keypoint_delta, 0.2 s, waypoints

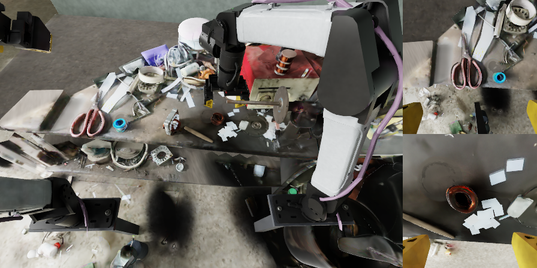R 78 455 387, 0 100 -7, 100 1 3, 74. L -362 241 350, 2 89 45, 100 -2 -1, 94. Camera 547, 1 85 52, 100 -1 0

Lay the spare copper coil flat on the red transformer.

R498508496507501491498499490 L500500500
